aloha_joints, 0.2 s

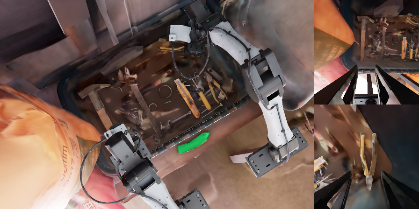R joints 1 134 100 -45 -14 -53, 487 -147 776, 19 25 -95, 83 -56 2, 69. L joints 6 68 61 -60 2 5, 267 221 961, 40 0 -91, 0 -100 0, 40. Camera 164 174 2222, 13 -8 -99, -52 -85 0
[0.103, 1.180, 1.068, -1.043, 0.041, 0.093, 0.41, 0.021, 2.343, 1.752, -0.779, -0.243, -0.933, 0.70]

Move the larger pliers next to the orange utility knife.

[0.103, 1.180, 1.068, -1.043, 0.041, 0.093, 0.42, 0.014, 2.412, 1.760, -0.703, -0.245, -0.949, 0.71]
